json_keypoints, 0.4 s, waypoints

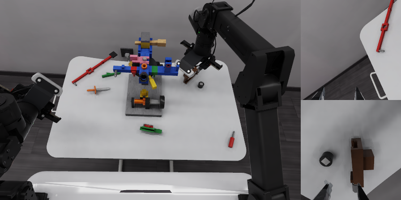R 476 -195 102, 0 -4 -100, 73 69 -3, 28. L 307 319 196, 91 10 -41, -23 -68 -69, 34. Camera 0 -1 700, 48 -2 -88, 1 -100 3
{"right": {"points": [476.3, -189.6, 221.9, 459.0, -211.2, 102.6, 494.0, -178.0, 101.3]}, "left": {"points": [197.8, 306.7, 245.3, 300.4, 300.6, 177.7, 312.9, 337.6, 215.1]}}

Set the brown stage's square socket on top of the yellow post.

{"right": {"points": [478.9, -175.2, 204.3, 462.9, -191.9, 84.0, 496.9, -156.1, 84.6]}, "left": {"points": [195.7, 307.3, 239.3, 295.2, 299.5, 167.4, 309.7, 336.9, 203.9]}}
